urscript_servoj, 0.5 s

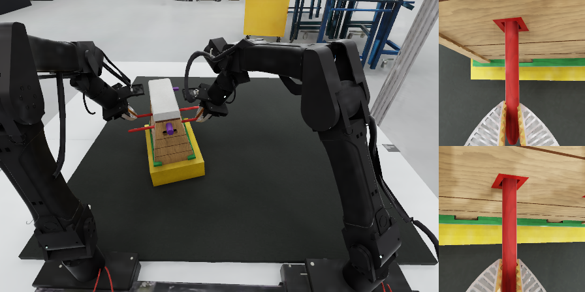R joints 37 126 114 -51 -21 -74, 394 77 162, 13 54 -83, 89 32 34, 7. L joints 9 95 73 -43 23 79, 393 282 164, 43 -32 -84, -89 -31 -34, 7. Camera -208 -4 563, 76 3 -65, 4 -100 0
servoj([0.6530, 2.2018, 1.9914, -0.8905, -0.3629, -1.2853]) # right
rq_move(235) # right
servoj([0.1581, 1.6562, 1.2704, -0.7496, 0.4060, 1.3826]) # left
rq_move(235) # left

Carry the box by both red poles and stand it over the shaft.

servoj([0.6470, 2.1910, 1.9598, -0.8684, -0.3569, -1.2803]) # right
rq_move(255) # right
servoj([0.1583, 1.6724, 1.2688, -0.7339, 0.4126, 1.3931]) # left
rq_move(255) # left
